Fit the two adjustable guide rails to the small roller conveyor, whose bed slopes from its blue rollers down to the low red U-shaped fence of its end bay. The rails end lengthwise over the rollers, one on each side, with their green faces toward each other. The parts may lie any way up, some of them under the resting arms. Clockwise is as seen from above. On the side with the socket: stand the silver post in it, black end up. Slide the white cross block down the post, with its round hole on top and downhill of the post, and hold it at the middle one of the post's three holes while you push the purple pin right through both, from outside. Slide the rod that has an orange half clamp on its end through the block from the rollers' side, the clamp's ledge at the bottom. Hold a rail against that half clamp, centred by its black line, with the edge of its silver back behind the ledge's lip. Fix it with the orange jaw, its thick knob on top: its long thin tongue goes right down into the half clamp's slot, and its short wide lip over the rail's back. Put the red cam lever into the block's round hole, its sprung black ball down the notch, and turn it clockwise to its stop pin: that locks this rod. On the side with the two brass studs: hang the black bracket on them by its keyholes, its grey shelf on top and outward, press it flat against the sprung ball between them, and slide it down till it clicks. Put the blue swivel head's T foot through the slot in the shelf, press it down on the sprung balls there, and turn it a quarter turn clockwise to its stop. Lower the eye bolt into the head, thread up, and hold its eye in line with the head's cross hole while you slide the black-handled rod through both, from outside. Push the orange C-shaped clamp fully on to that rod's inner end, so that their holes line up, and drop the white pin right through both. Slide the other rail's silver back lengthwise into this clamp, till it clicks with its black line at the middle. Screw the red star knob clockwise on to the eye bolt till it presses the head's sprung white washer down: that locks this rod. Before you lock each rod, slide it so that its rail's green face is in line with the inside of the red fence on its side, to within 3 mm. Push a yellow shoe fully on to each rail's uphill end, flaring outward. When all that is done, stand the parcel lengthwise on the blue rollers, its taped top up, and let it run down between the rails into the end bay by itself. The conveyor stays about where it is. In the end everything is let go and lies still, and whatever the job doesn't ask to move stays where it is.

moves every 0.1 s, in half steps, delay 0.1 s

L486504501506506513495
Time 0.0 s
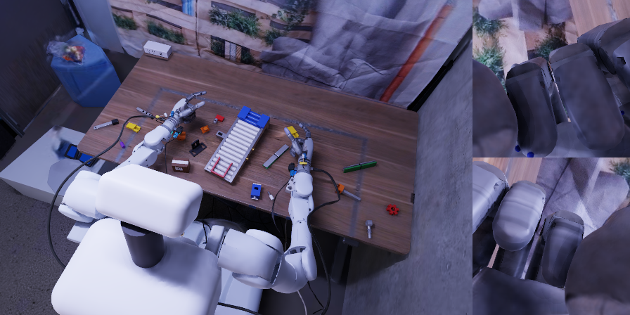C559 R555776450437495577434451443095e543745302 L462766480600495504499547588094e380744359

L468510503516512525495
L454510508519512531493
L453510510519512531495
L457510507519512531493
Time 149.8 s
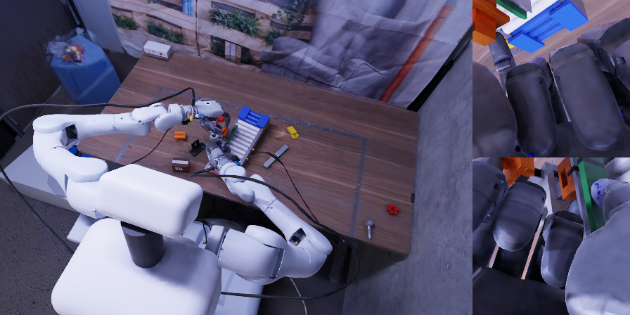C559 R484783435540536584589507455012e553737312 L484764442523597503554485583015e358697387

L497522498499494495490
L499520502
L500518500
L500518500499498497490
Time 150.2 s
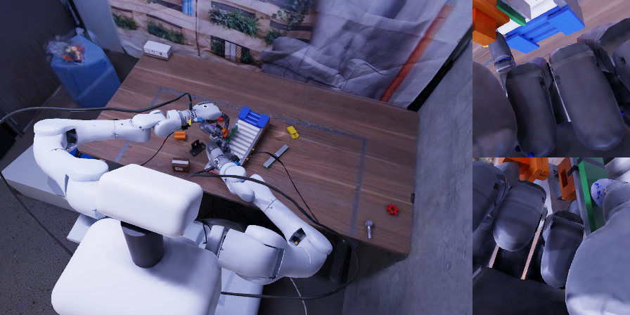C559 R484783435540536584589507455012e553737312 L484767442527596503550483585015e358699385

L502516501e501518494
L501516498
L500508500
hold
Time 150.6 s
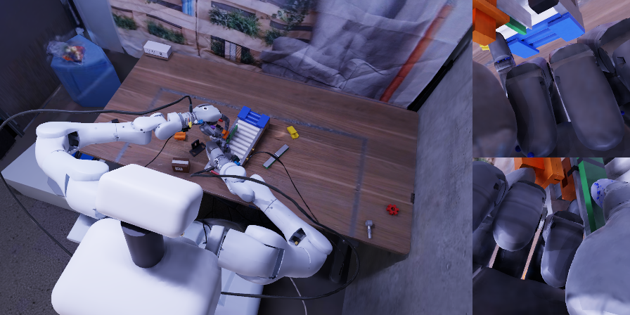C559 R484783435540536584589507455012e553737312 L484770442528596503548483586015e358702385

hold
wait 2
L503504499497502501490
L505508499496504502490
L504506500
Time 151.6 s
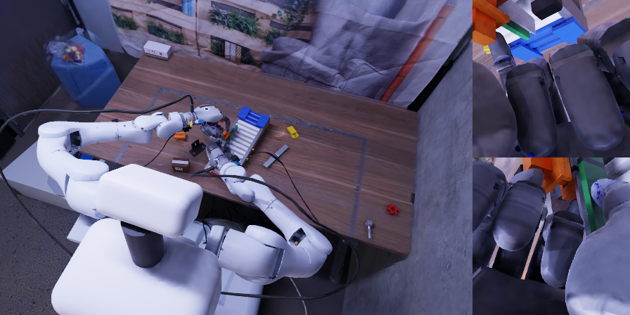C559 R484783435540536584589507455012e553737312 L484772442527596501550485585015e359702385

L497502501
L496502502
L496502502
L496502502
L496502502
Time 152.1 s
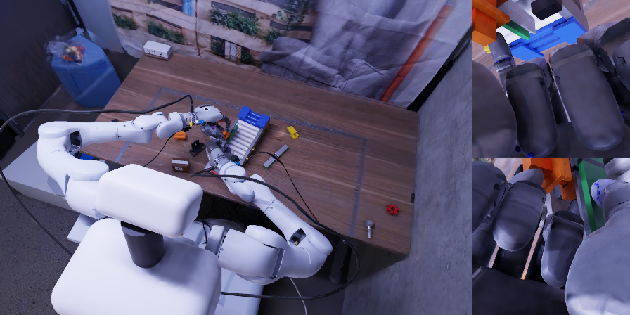C559 R484783435540536584589507455012e553737312 L484772442528596501550485585015e359702385

L497504501
hold
L503500499
L503502499
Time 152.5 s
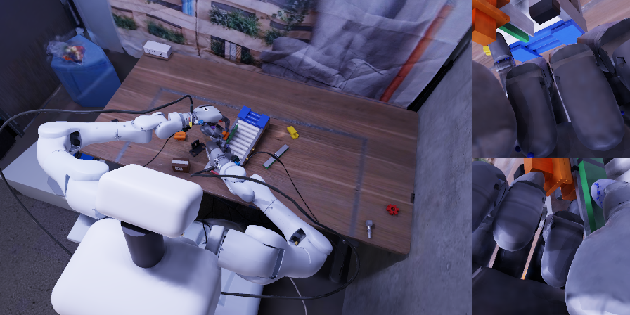C559 R484783435540536584589507455012e553737312 L484772442527596501550485585015e359702385

hold
L503502499
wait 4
L502506501500502500490
L502512501500504500490
L502514501
L502514504
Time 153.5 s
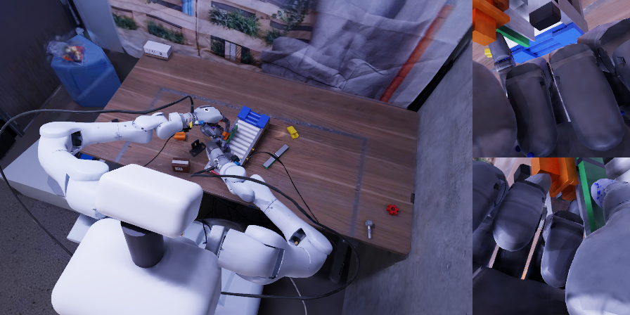C559 R484783435540536584589507455012e553737312 L484774442527596501551485584015e360703385

L502512501
L500508500
L500506500
L500508500
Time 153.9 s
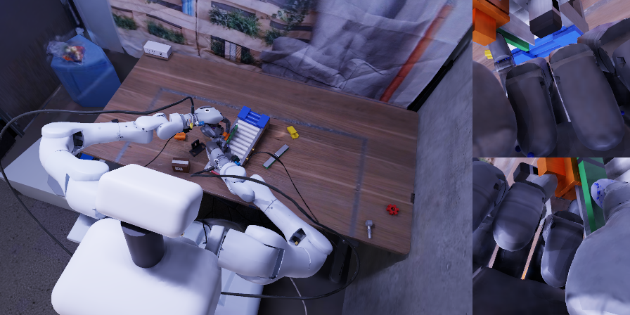C559 R484783435540536584589507455012e553737312 L484775443527596501552485584015e361704386

L500506500
L500506500
L498504499
hold
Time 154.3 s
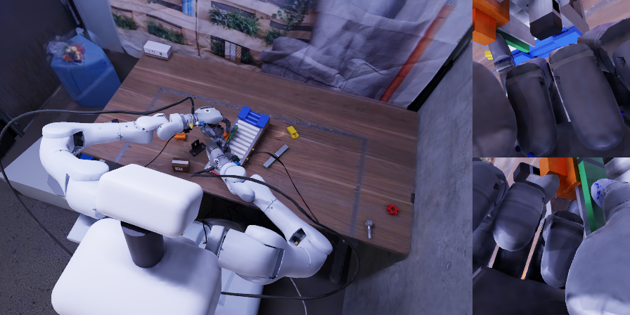C559 R484783435540536584589507455012e553737312 L485776443527596501552485584015e361704386

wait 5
L500502500499500502517
L500502500499500502517
L500502500499500502511
L502496501
L502496501
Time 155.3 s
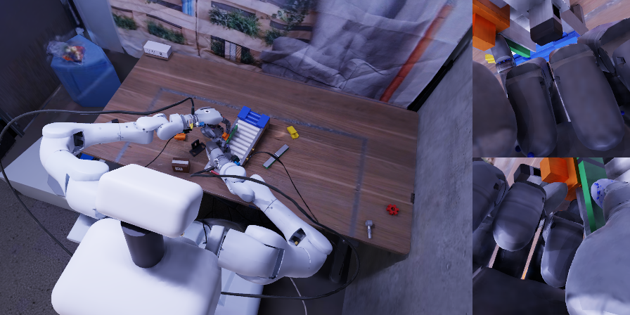C559 R484783435540536584589507455012e553737312 L484777442526596500552486584026e361704386

L502496501
L503494502
L502490501
L499486502
L496474502
L495466504
L493456505
L491452504
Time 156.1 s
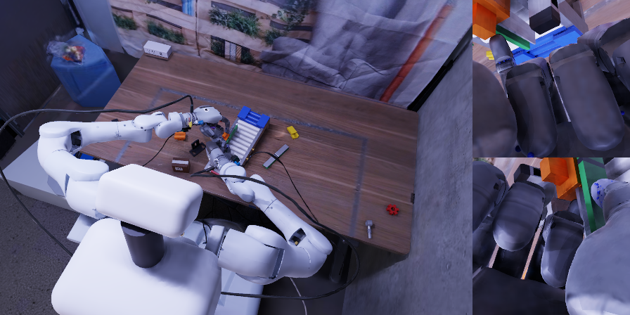C559 R484783435540536584589507455012e553737312 L483774442526597500552486584026e360703385

L494466506
L499482506
L501494503
L502494501
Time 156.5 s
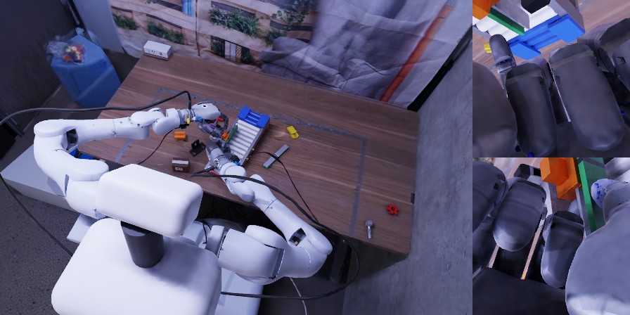C559 R484783435540536584589507455012e553737312 L482769442526596500552486584026e358700385

L502494501
L501494503
L499496502
L499496502
L501496503
L502496501
L502496501
L502496501
L502496501
R500500500500498500518 L502496501
R500500500500498500518 L502496501
R499500502500500500513
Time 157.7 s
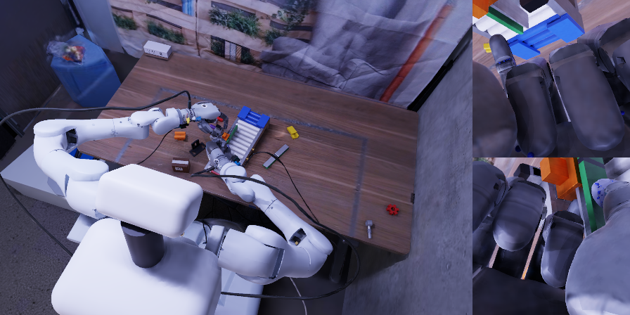C559 R484783435540536584589507455017e553736312 L482768443526596500552486584026e358700385

hold
hold
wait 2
R501498498
R500496496
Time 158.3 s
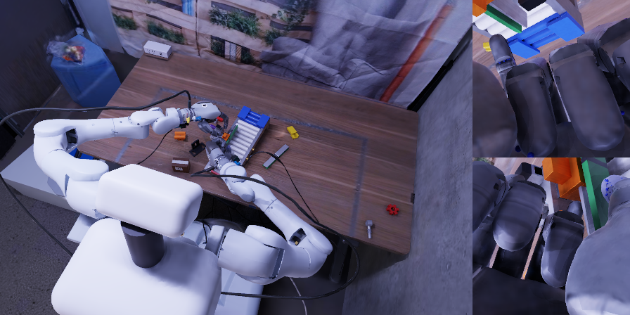C559 R484783435540536584589507455024e553736312 L482768443526596500552485584026e358700385

R496488491
R495484488
R493478484
R494476483
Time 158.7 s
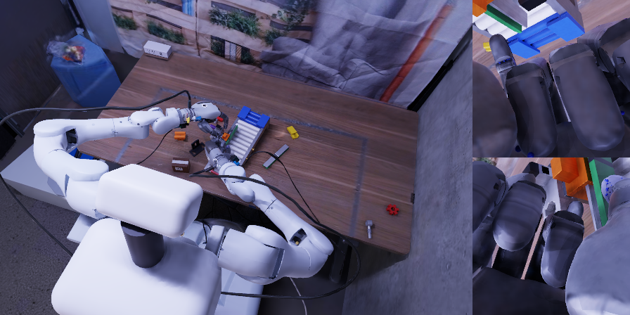C559 R483781434540536584589507455024e554736312 L482768443526596500552486584026e358700385

R495484488
R498494496
hold
hold
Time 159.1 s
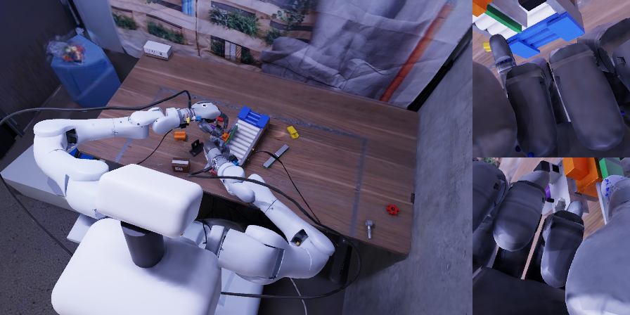C559 R482777432540536585589507455024e554736312 L482768443526596500552486584026e358700385

L495490520
L491480541
L485468563499492497500
L482462568498486496500
L485470551498488499500
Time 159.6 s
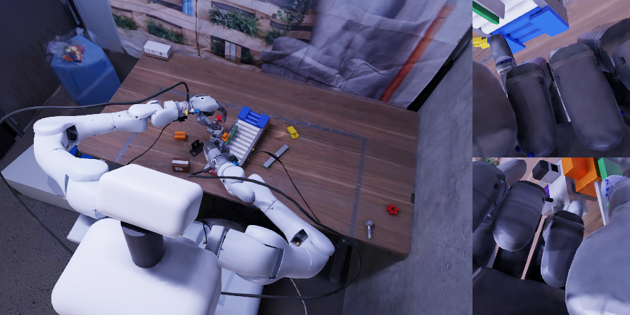C559 R482778432540536584589507455024e554736312 L480764450528596499549487586026e358698386

L475472548498478499508
L464472551493466496508
L452482551492462498508
L448492546493462501505
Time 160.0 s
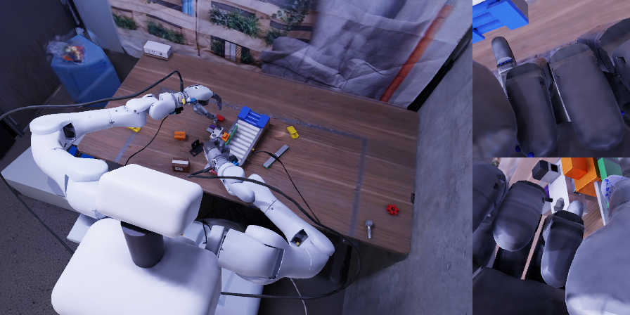C559 R482778432540536584589507455024e554736312 L475759460529596501533489594034e357696386

L446518534492466502509
L447536528494470503507
L458540517494476503500
L466552511494482503506e502528492
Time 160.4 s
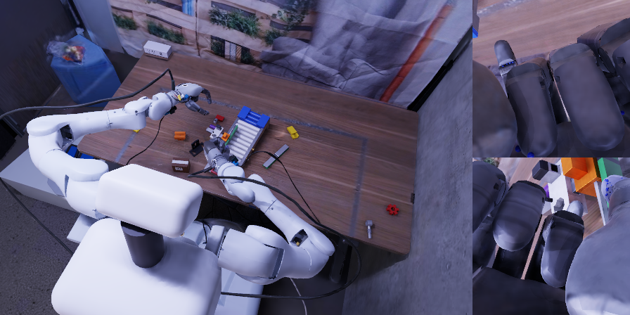C559 R482778432540536584589507455024e554736312 L464762468528596502510495599042e356696384

L474562506496486502506e505536491
L470576504496486502500
L481554501496492502500
L486554501496492502500
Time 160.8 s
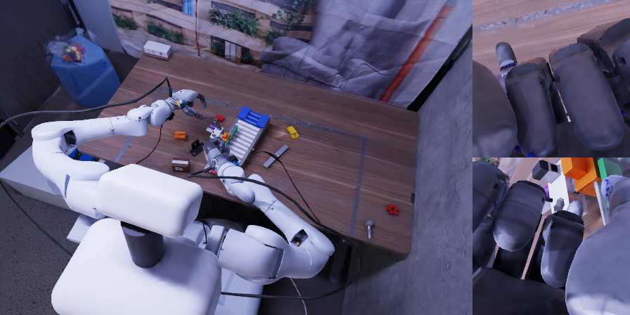C559 R482778432540536584589507455024e554736312 L459772469526597503501497600047e357702383

L487562506496492502500
L485574503496492502500
L488554500498494503500
L509536505
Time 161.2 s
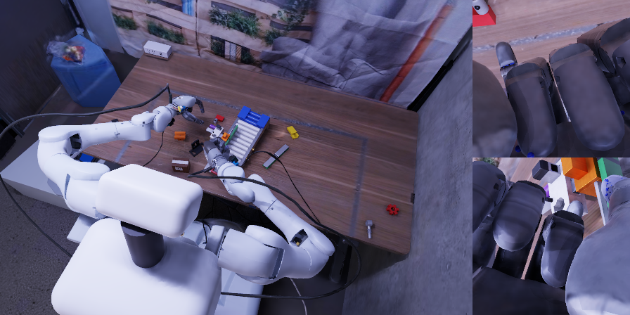C559 R482778432540536584589507455024e554736312 L457783471525597502495499600047e359706384

L521524512
L525522512
L519518511500498500500
L516514509
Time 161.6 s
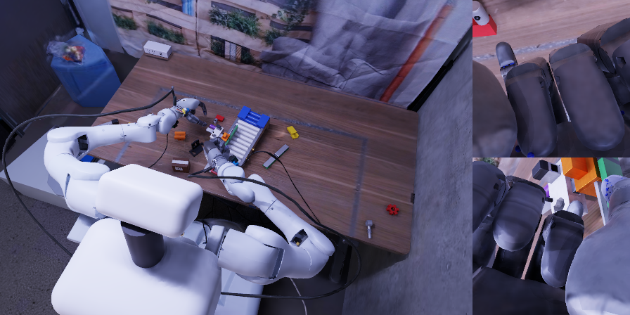C559 R482778432540536584589507455024e554736312 L460788473524597502494499600047e363709385

L512512507
L511510509
L509510508
L510510506
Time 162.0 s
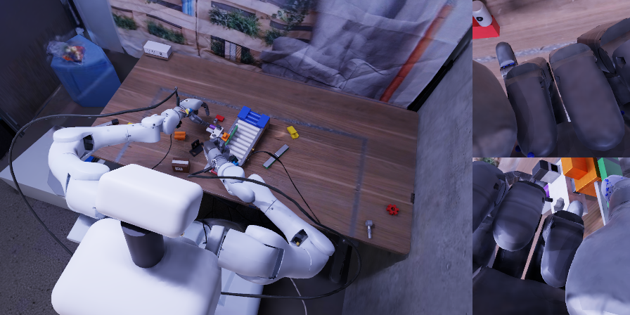C559 R482778432540536584589507455024e554736312 L462790474524597502494500600047e366711386

L509510505
L505506503
hold
hold
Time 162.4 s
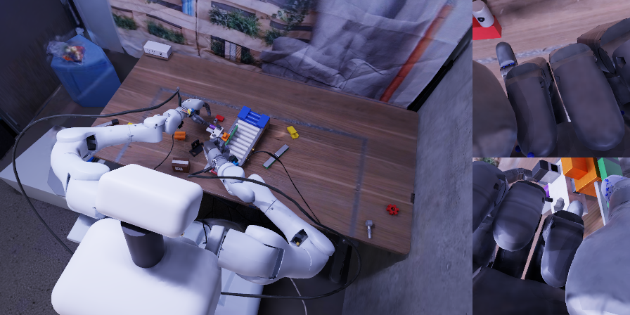C559 R482778432540536584589507455024e555736311 L464791475524597502494500600047e368712387

hold
R508492486500500500505
R515484474500500500505
R525478461501500498508
R528474454501500498506
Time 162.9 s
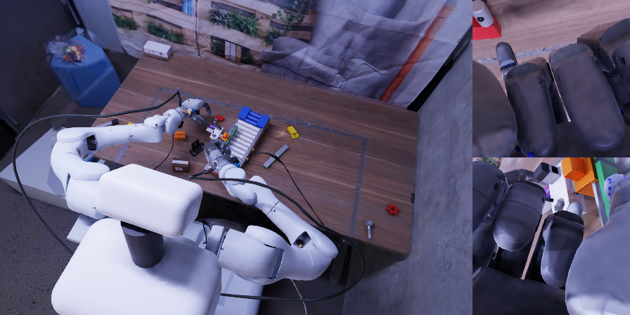C559 R483776429540536584589507455028e556735310 L464791475524597502494499600047e368712387

R530472448500500500511
R528472451500500500509
R526474459
R515484478
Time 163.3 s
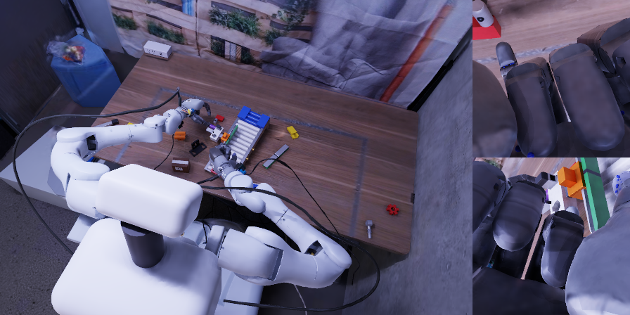C559 R489771420540536584589507455040e563730302 L464791475524597502494499600047e368712387

R513488482502500501508
R512488479502500501508
R512490479500500500505
R510490483
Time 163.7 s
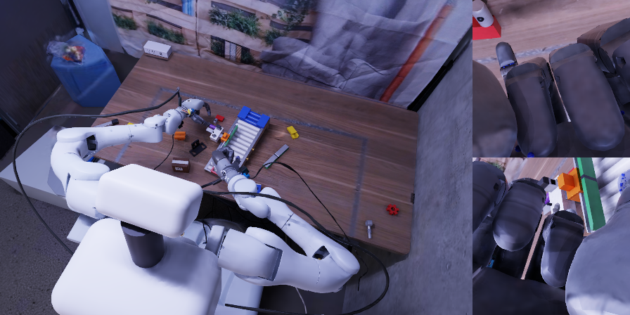C559 R492768414540536585589507455047e567725297 L464791475524597502494499600047e368712387

R510490487
R509492489
R507492488
R509492489
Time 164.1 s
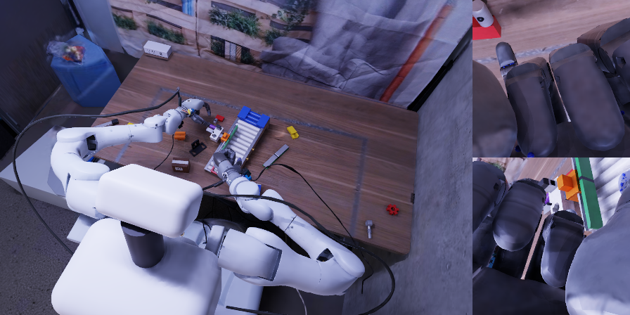C559 R493766412540536585589507455048e569723295 L464791475524597502494499600047e368712387

R509494489
R506496494
hold
hold
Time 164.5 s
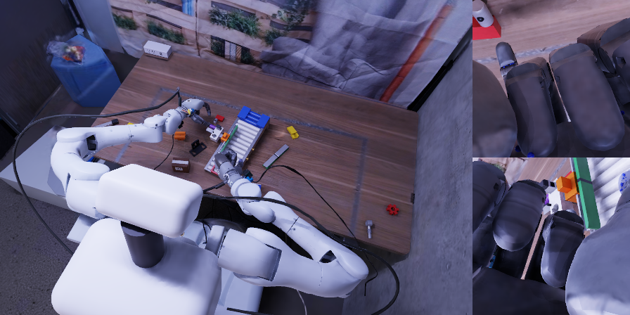C559 R494765410540536585589507455048e570721293 L464791475524597502494499600047e368712387

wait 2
L505480503504510505500
L509460505508522509500
L509446508511528513500
L506448510513528517500
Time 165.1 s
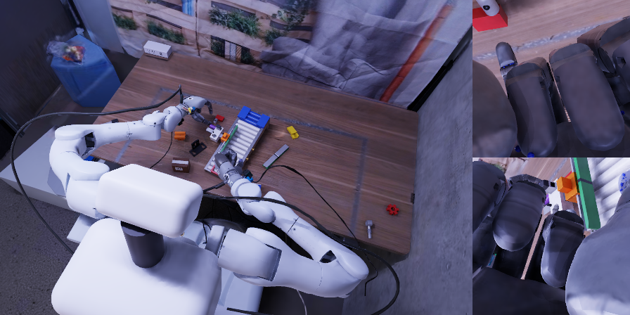C559 R494765410540536585589507455048e570721293 L465787475520598504504495600047e367709388

L508456509512526519500
L509462508511526520500
L509472508513524526500
L508478509512520528500
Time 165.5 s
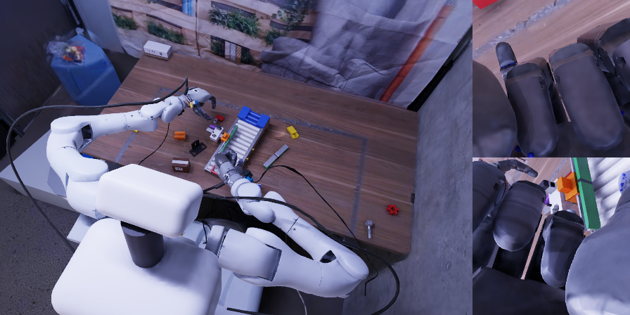C559 R494765410540536585589507455048e570721293 L467779476507599510524489596047e367703391

L515488506512518528500
L518492505511516529500
L516500504510512531500
L516502504511510534500
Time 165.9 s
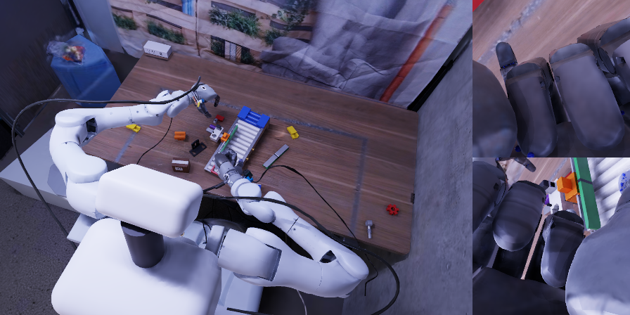C559 R494765410540536585589507455048e570721293 L468777477490598518537487592047e370700395

L517510503511506534500
L520516502508504534500
L520526502508502534500
L519532504508500534500
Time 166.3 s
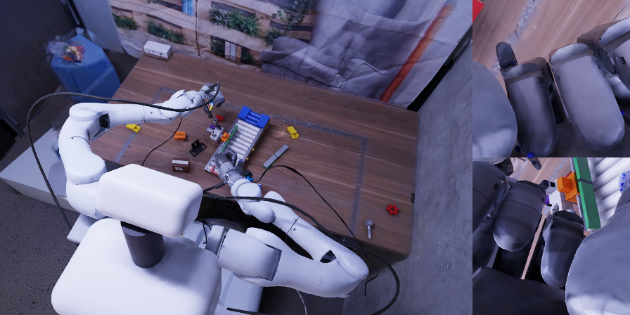C559 R494765410540536585589507455048e570721293 L471780479464590526544491589047e382699401

L516540500507498532500
L515540497506498529500
L513534498505498524500
L512528500503498518500
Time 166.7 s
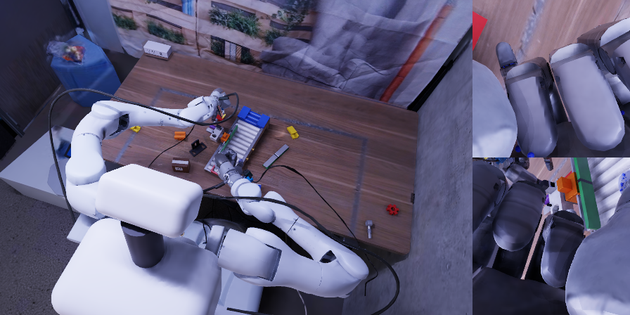C559 R494765410540536585589507455048e570721293 L473787480446578530544496590047e395701404

L507522499502498513500
L504518500501498510500
L503516499501498510500
L503516499501498510500
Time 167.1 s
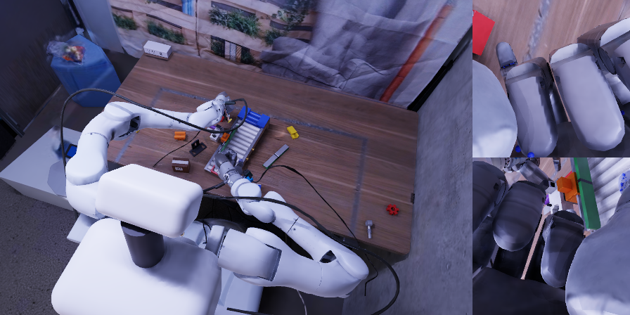C559 R494765410540536585589507455048e570721293 L474791480439573531544498590047e403702404

L503516499502498508500
L503516499502498508500
L499512497
L500506496
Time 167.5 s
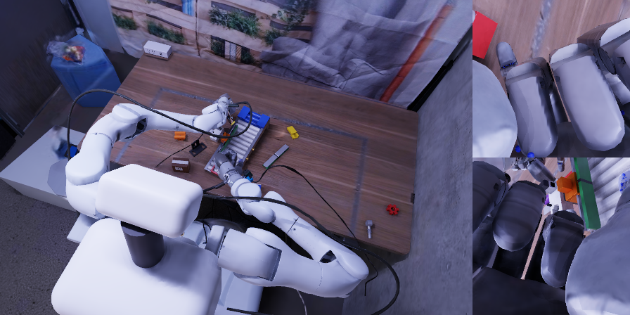C559 R494765410540536585589507455048e570721293 L475793481435569532543499590047e408704403

L497502498
hold
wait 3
L509510517497500501489
L520518534496500502489
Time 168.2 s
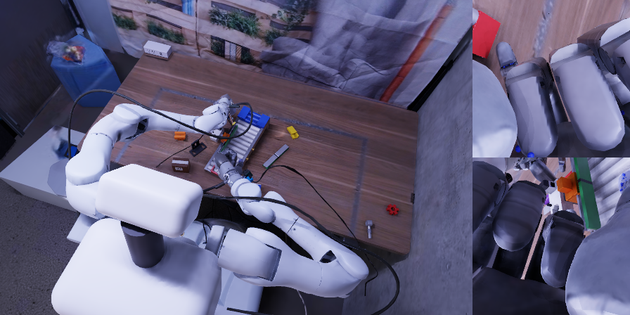C559 R494765410540536585589507455048e570721293 L475794481434568531543500590046e410704403

L521522528499500502493
L517524510
L506528497
L502524497
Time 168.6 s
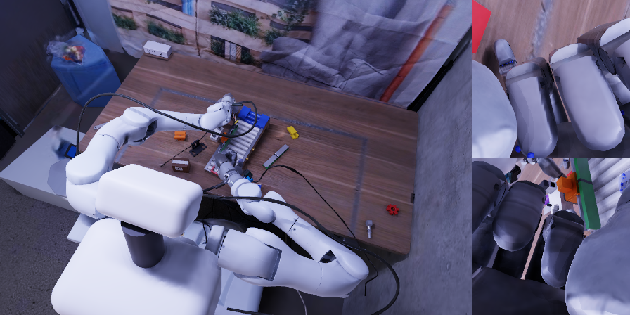C559 R494765410540536585589507455048e570721293 L477798485433567531542501591036e416706402

L501516498
L504512498
L504506498
L504504498
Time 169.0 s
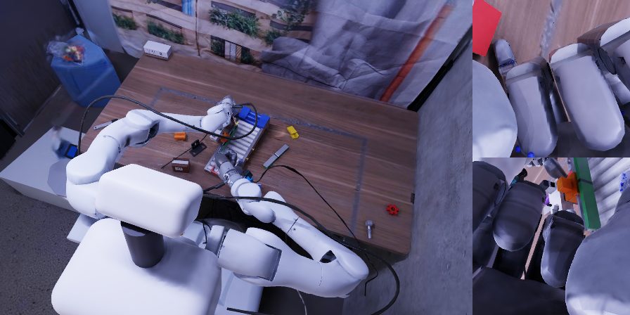C559 R494765410540536585589507455048e570721293 L477801485433567531542501591036e418708401

L503502499498500499465
L503502499498500499465
L503500499498500499482
L503500499500500500482
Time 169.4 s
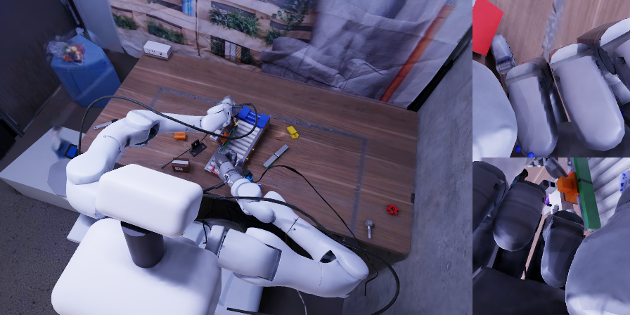C559 R494765410540536585589507455048e570721293 L477802485433568530542502591021e418708401

L503500499500500500482
L503496499
L503494499
L502486501
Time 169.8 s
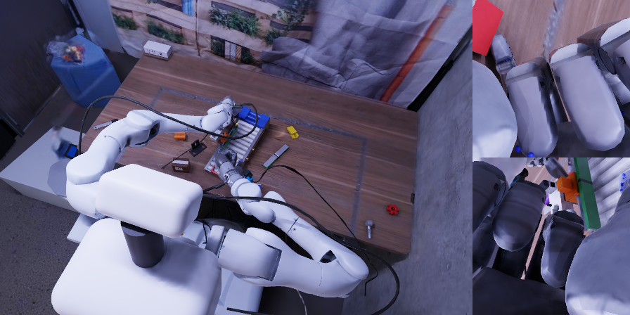C559 R494765410540536585589507455048e570721293 L478801485433568530542502591021e418708401

L501482503
L500474504
L499468502
L500464504
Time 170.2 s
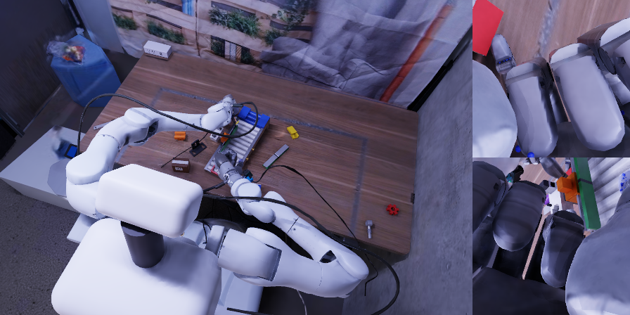C559 R494765410540536585589507455048e570721293 L478799484433568530542502591021e417706401

L499462506
L500476504
L500488504
L499496502
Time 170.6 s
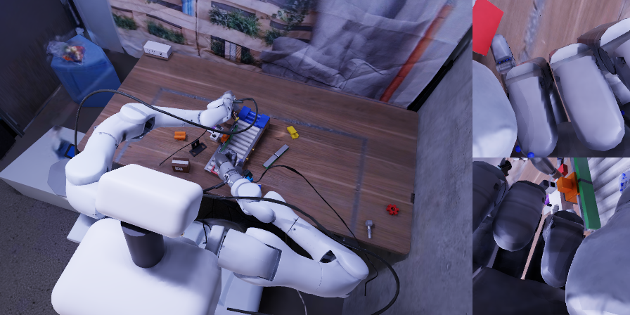C559 R494765410540536585589507455048e570721293 L478793485433568530542502591021e414703403

hold
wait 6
L503478495500504496490
L504458489498508492490
L502432488497510489490
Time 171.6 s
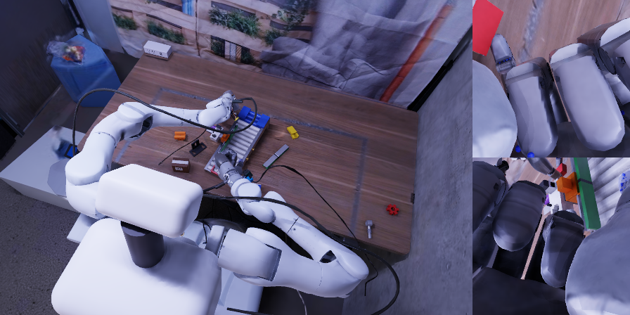C559 R494765410540536585589507455048e570721293 L478792484434568531543502590021e413702404

L502418485497512489490
L504402481497516485490
L504394477497518482490
L502388476496520479490
